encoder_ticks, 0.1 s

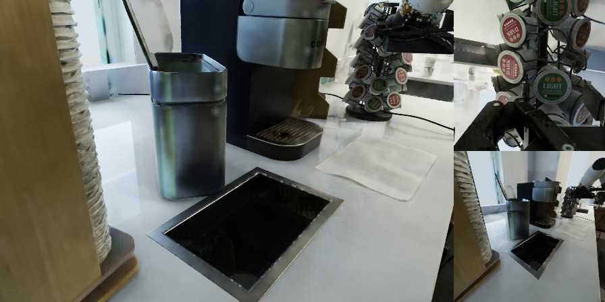R joints -55 -1 7 -124 -95 156 110, 424 -530 244, 19 -85 -49, 97 23 -2, 62. Camera 427 454 297, 41 -81 -42, -89 -46 4
1420,2041,2122,633,962,3818,3294,62

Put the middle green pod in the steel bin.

1418,2059,2121,655,936,3819,3322,62
